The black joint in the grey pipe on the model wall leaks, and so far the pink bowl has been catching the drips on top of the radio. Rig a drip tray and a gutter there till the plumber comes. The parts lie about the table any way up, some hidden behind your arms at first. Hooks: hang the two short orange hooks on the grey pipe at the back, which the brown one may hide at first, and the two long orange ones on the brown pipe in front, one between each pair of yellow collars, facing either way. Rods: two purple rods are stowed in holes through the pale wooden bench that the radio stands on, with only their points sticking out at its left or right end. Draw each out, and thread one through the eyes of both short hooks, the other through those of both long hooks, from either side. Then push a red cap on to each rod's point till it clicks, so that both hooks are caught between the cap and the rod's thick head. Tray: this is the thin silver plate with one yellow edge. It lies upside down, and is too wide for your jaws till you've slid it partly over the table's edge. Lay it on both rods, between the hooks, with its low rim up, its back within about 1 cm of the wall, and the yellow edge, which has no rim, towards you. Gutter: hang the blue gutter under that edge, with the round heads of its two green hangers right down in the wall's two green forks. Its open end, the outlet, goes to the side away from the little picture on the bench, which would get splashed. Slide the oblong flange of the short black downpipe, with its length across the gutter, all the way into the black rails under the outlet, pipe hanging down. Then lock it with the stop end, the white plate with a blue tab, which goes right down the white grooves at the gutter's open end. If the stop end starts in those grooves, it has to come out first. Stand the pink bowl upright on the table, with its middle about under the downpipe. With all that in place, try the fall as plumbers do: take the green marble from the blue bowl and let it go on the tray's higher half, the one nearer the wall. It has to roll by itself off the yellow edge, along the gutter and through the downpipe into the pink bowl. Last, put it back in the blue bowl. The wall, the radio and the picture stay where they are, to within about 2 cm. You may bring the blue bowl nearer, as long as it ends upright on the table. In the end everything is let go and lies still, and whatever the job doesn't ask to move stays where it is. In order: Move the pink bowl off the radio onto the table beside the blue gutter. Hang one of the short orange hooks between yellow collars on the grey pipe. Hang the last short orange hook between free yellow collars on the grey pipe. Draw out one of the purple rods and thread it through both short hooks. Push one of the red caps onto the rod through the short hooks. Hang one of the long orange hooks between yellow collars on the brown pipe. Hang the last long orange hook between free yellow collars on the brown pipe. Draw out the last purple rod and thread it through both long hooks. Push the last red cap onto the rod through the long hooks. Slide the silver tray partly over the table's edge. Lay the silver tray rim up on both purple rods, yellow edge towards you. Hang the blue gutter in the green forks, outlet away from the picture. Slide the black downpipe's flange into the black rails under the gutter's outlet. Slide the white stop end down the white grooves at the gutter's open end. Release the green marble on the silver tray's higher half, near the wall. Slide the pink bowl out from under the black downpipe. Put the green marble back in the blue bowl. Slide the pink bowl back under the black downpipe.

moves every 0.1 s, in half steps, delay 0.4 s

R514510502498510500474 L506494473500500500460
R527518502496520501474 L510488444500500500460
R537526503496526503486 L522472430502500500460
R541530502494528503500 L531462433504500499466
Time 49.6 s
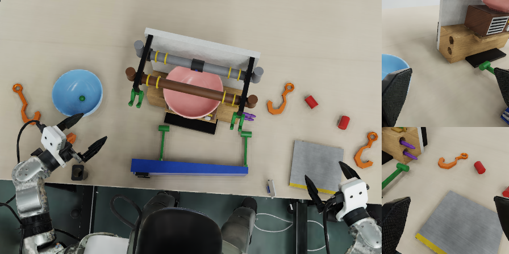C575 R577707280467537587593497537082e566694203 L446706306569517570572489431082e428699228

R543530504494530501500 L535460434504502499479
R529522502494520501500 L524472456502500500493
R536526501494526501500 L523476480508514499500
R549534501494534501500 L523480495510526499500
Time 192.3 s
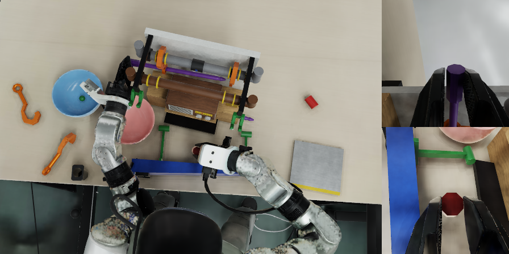C575 R505721293425554538527474592021e570694242 L465695345518500598500400500016e470711259

R537474507521540505490
R540474508519542503490e491518455
R542476508517544504490e488520457
R544474510517544504490
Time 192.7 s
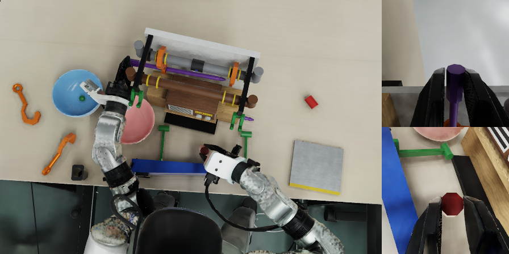C575 R510719294434546559549467581021e571696233 L465695345518500598500400500016e470711259

R548476509514544502490
R550474511509544507490
R552474513505544509490
R553476515496542517490
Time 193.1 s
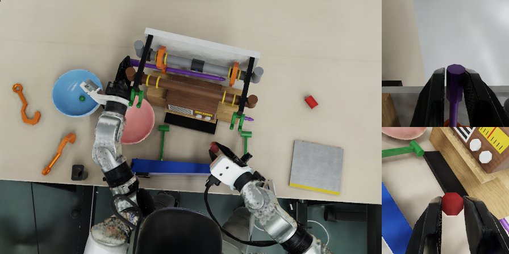C575 R517716295451538578569462562021e569699226 L465695345518500598500400500016e470711259

R551478515491538522490
R547478518486528530490
R543480520485518535490
R535484521483508539490e499502520
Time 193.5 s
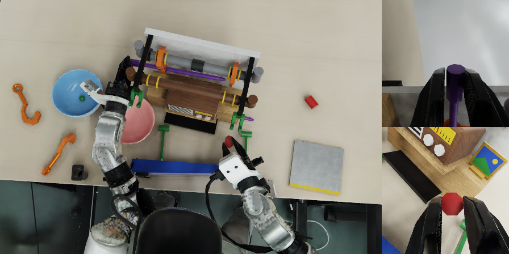C575 R526711299473532591585463539021e565703224 L465695345518500598500400500016e470711259

R529488520484504541490e505496518
R521488519486498544490
R517486520491494548490
R515486520493492548490
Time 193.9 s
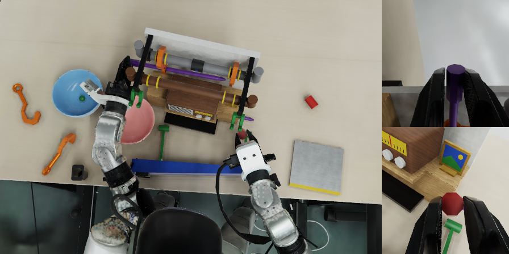C575 R534706303479534591595484528021e562706227 L465695345518500598500400500016e470711259

R513484520497490547490
R511482521499488549490
R511484521501488548490
R509482521503488546490
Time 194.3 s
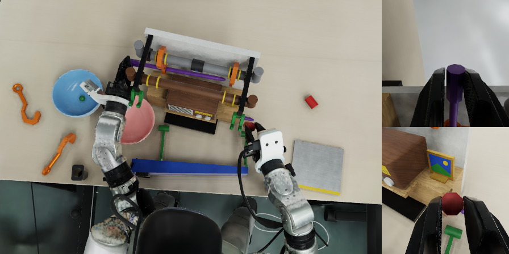C575 R537704307468534589595510530021e562706230 L465695345518500598500400500016e470711259

R509482519504486544490
R508482517506486542490
R508482517506488542490
R508482517508488541490
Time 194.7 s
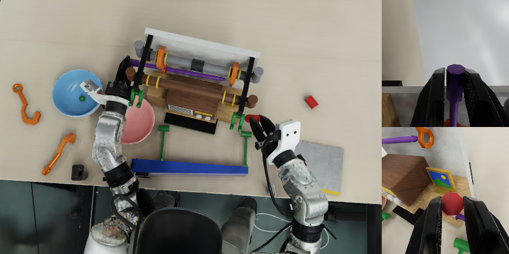C575 R539702311454524586586536536021e562705233 L465695345518500598500400500016e470711259

R507482517510488541490
R508482517512488541490
R508482517514488542490
R508484517516488542490
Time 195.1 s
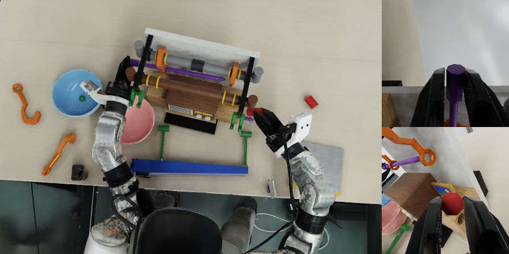C575 R540700314444510582572555543021e562705236 L465695345518500598500400500016e470711259

R508486517516488542490
R509486519516488540490
R508488517516490538490
R506494511512494527490
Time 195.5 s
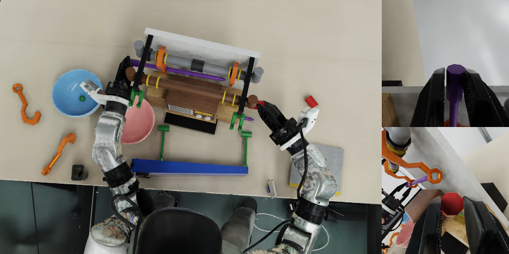C575 R542697318438488578553567552021e560705240 L465695345518500598500400500016e470711259

R505494507511496523490
R505490509513494522490
R506488511516494524490
R506494511513496522490
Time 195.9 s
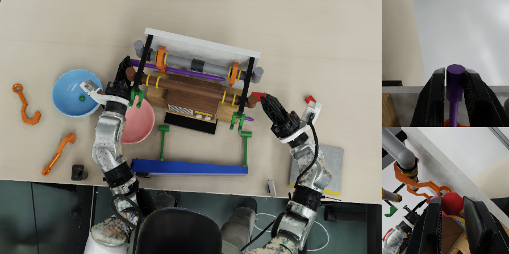C575 R543695321439468573533573560021e558703246 L465695345518500598500400500016e470711259

R503496508511496519490
R503496504508498511490
hold
hold
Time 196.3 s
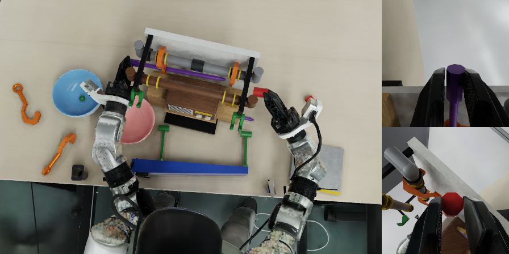C575 R544693323443454568521572566021e556702251 L465695345518500598500400500016e470711259

R498494500
R496494501
R498496500
hold
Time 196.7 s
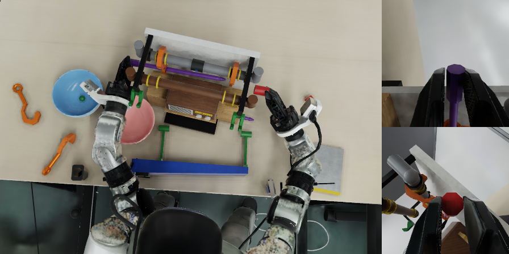C575 R545693324445450567517572568021e556700254 L465695345518500598500400500016e470711259

hold
hold
hold
Re500500500 Le496502499
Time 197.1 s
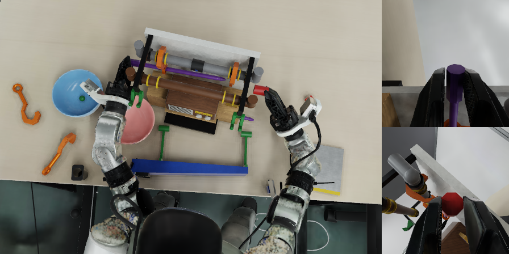C575 R544693324445449566517571569021e556700254 L465695345518500598500400500016e470711259

L506500499
L514500498
Re500500500 L510500499e499504494
L508500499
L510500499
Re500500500 L508498499e499502496
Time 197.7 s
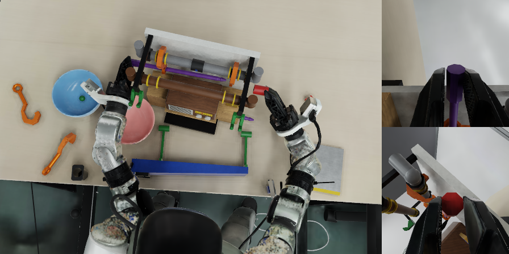C575 R544693324445449566517570569021e556700254 L466695345518500598500400500016e469711259

L510500497
L508498497
Re500500500 L506496497e499502496
L510500499
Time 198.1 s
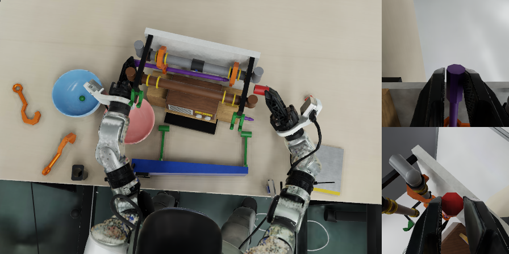C575 R544693324445449566517570569021e556700254 L468695344518500598500400500016e470711258

Re500500500 L508502499e495504495
L508500499
L510500497
Re500500500 L506498497e499502496
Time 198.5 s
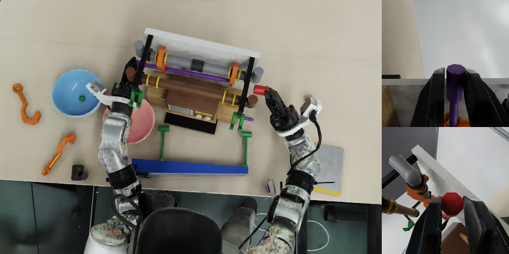C575 R544693324445449566517570569021e556700254 L469695344518500598500400500016e470712257

L508500497
Re500500500 L506500499e495502497
L508498499
L508500497
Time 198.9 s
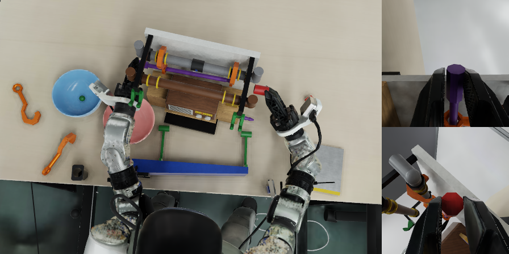C575 R544693324445449566517570569021e556700254 L471695344518500598500400500016e470712257

Re500500500 L504500497e497502496
L508500497
L512498498
Re500500500 L508498497e499502496
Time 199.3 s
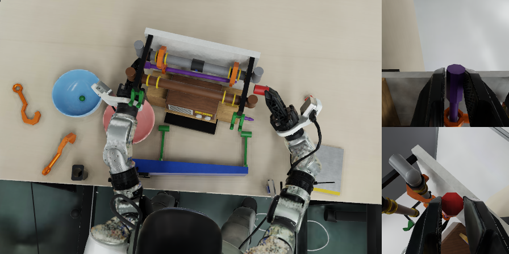C575 R544693324445449566517570569021e556700254 L472695343518500598500400500016e469712256

L506502497
L508500497
Re500500500 L506500499e499502496
L508500499
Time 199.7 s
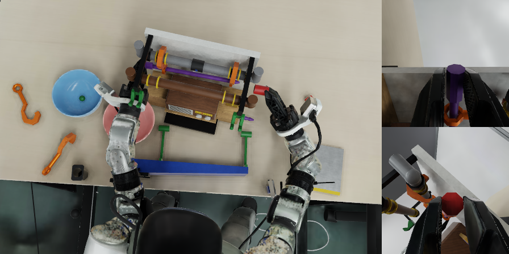C575 R544693324445449566517570569021e556700254 L474695343518500598499400500016e470712255

L506502499
L510502497500500498490
L514502496500502500490
L512500496
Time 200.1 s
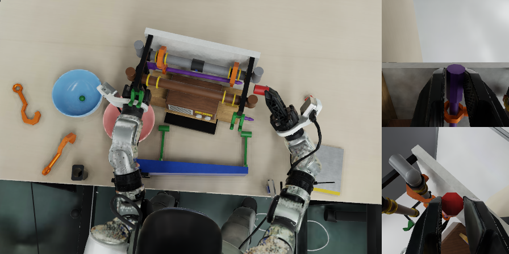C575 R544693324445449566517570569021e556700254 L475695343519500598500400500017e470713255

Re500500500 L504500497e493502497
L506502497502502502490
L510502497502504502490
L512502496
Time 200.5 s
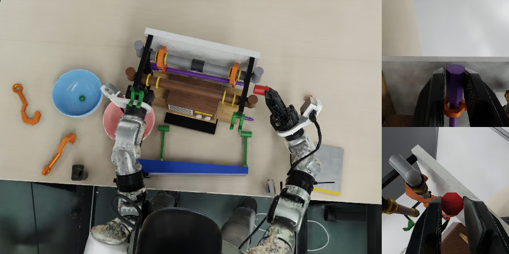C575 R544693324445449566517570569021e556700254 L478695342520500598499400500016e470713255

L506502497
hold
hold
hold
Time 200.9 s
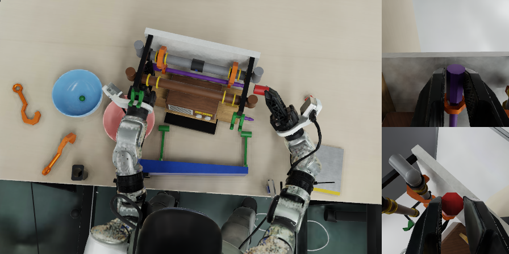C575 R544693324445449566517571569021e556700254 L479695342521499598500400499016e469713254

hold
hold
hold
R490502501
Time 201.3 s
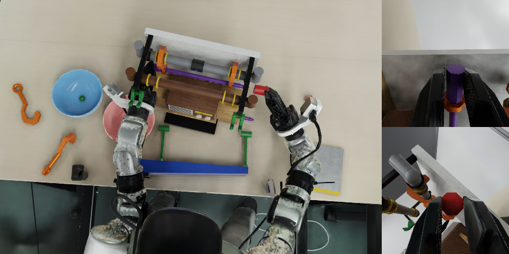C575 R544693324445449566517571569021e555700254 L479695342521499598500400499016e469713254

R480502503
R476500503
R476502503
R477500505
R479500505
R480500503
R488500502
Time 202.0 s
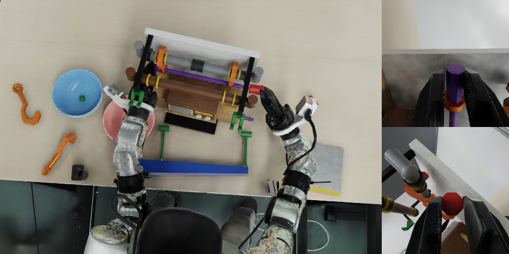C575 R541693324444449566517571569021e554701254 L479695342521499598500400499017e470713254

R488500502
R486500502
R482498503
R484498502
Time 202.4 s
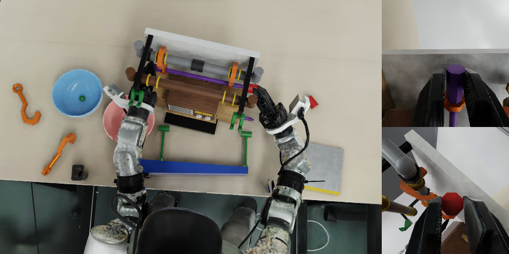C575 R537693325444450566517571569021e552702253 L479695342521499598500400499017e470713254

R492500501
R494500499
R494500499
R494500499
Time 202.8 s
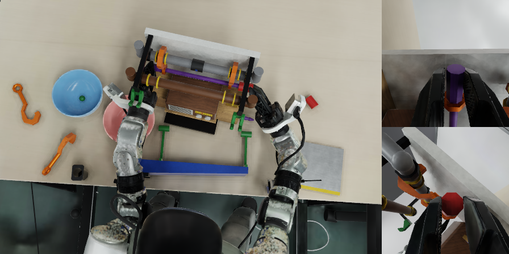C575 R535693326445449566518571569021e551703253 L479695342521499598500400499017e470713254

R494500499500498502517
R496500499500498502517
R498500498500498502511
hold
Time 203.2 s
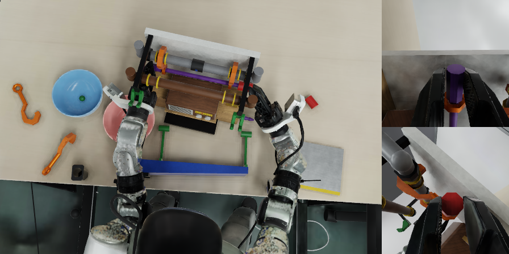C575 R535693326445449566518570569021e551703253 L479695342521499598499400499017e470713254

hold
hold
hold
hold
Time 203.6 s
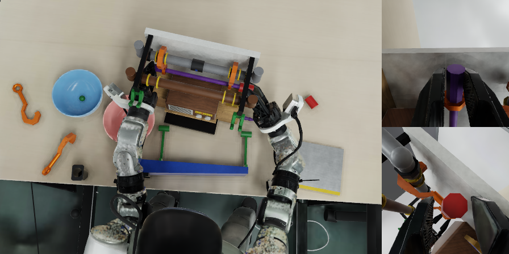C575 R534693326444449565516570569036e550703253 L480695342522499598500400499017e470713254

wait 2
R516498496 L500500500500500500516
R531496493 L500500500500500500516
R550488483500500500488 L496502484500500500512
R561480475500500502488 L491502467
R544472453500500502506 L484500456500502502500
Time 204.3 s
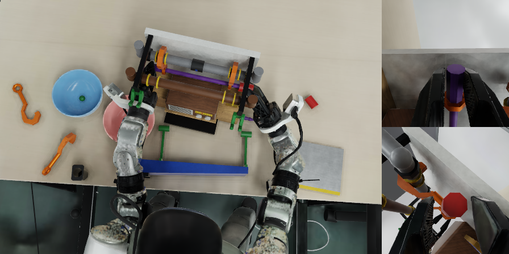C575 R535693326444449565516570569036e551703253 L479695342522499598500400499020e469713253

R521466436500498502511 L484494456501504504500
R504458427502498502507 L480496460501502506500
R502452427 L467500470499500510500
R501452425 L456504478496502515500
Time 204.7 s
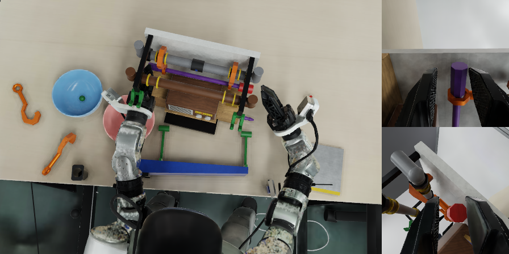C575 R544691322445449566517571568030e555703249 L477697337520500598500400500031e469714250

R501456421 L451506483494502517500
R500468445 L466506489495502511500
R498472446 L460508486496500513525
R499476436 L445514484492500517525
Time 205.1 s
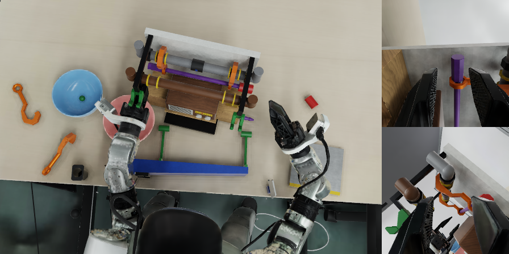C575 R545685309444449566516571568037e557707238 L473697332522503597507400501031e465716246

R497476420 L428516480491500523513
R498480444 L451508485494502515500
R484496448503502493488 L447512483492500515500e475494495
R474514443505506489488 L435516481489500520500e469492494
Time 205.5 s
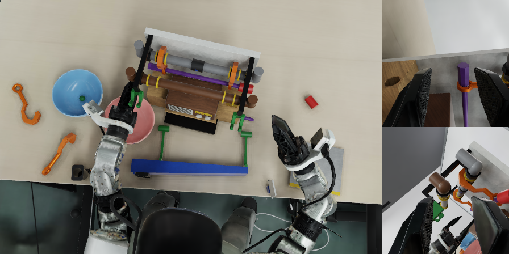C575 R545680298444449565516571569037e556709230 L465699330522509597517402505055e458716244

R464522430508508487493 L418522477488498526500
R476516457506508487500 L441514484492500517500
R474518457508508485500 L445514484492500515500
R469528450510510482500 L437512483491500520500
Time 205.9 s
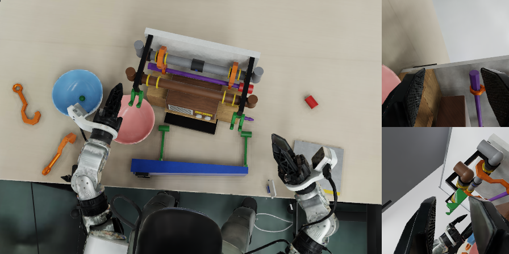C575 R542678287444448564517569570026e554710221 L457701327522516596529405509056e451714243

R459536439511512478500 L422516479488498526500e459480494
R468524460508508483500 L445510486492498517500e482490501
R463534469508506483500 L445510486492498517500
R455546470510508482500 L433514483489496524500
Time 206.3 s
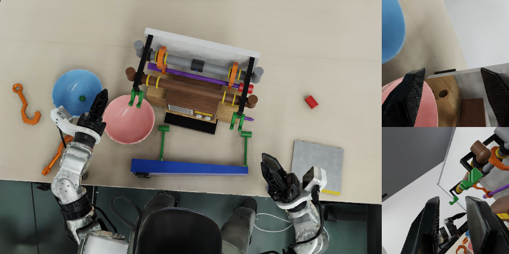C575 R537681278443448564525563574025e547711212 L447705324521525595542410515056e445712242

R447562465509512478500 L424518481486496528500
R444566476511510476500 L426518480488496526500
R462548489506504483500e473488482 L450510487492496515500e484488500
R461552495504504485500 L452510487492496515500e486488502
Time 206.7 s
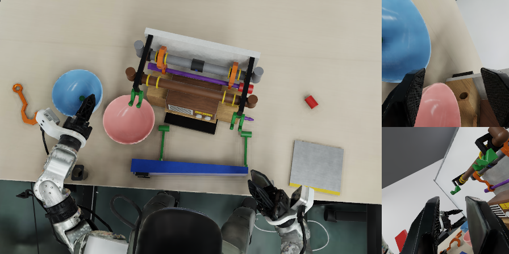C575 R530686271441448562534554577025e537710205 L438707322518533593553417519056e439709241

R473536494501502492500e496490484 L464502491495496511500e492492501
R463548495503506492500 L452508487492496517500
R473536496501504492500 L462502491495496511500
R481526497497504496500e500492488 L469500492497496508500e489490495
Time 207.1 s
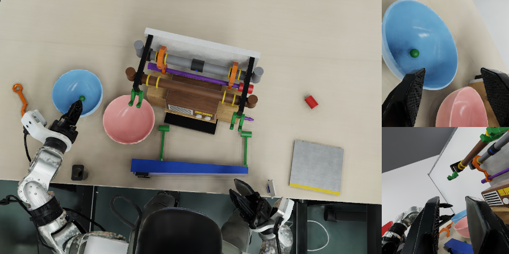C575 R523694269438450561542544579025e529709202 L430710320514541590562425524056e434706240

R475536497499504492500e505496491 L464502491495496511500
R480530499e505496491 L466498491495496511500e487488496
R468546503501506494500 L456504488492494517500
R474536500499502494500e500500500 L464502491495496511500e487488496
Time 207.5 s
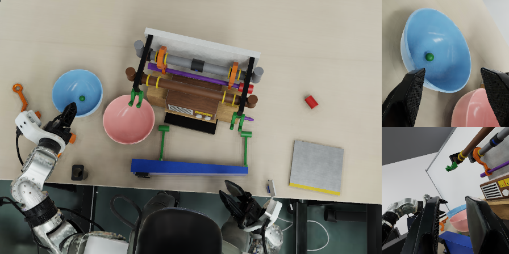C575 R519699269437451561546539579025e528708201 L426712319511545588567431527056e433704240

R464550501501504492500 L454504490492496517500
R473536498499504494500e502500500 L467502493495496511500e487486496
R469542498499504494500 L450510489487494522500
R477528495e508500499 L460506490492494517500e487484496
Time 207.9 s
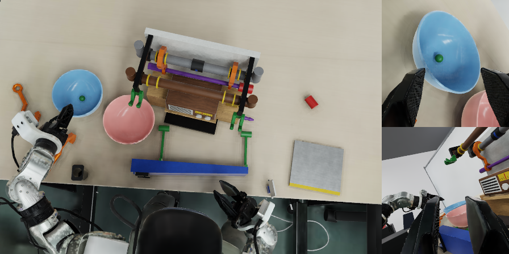C575 R515705270437451561549535579025e529708202 L422714318507549587572437530056e431702240

R472536500499504496500 L444512488486494526500
R477526497 L440518488482492531500
R485520496 L428524488477490538500
R491510491e517498490 L434526487477490538500
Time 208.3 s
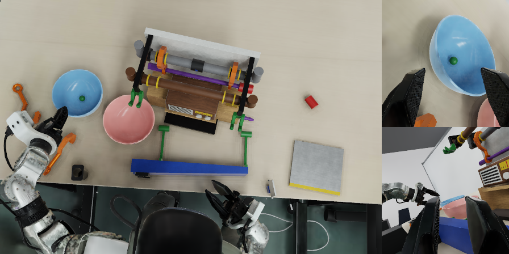C575 R511710271437452561552532579025e529710204 L417716317501555583577447534056e429700240

R491508491e521496489 L438520491479490535500
R493504493 L452510493486492526500
R493502495 L457506494487490524500
R497504494 L461504494489490522500
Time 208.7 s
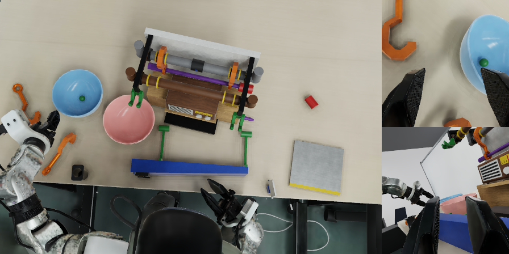C575 R509713271436453561554529579025e529710205 L409721315489564576585466541056e426697241

R497504496 L461502495491490522500
Re520500497 L463500495493492519500
Re522500497 L467496497494492515500
L467496497494492515500
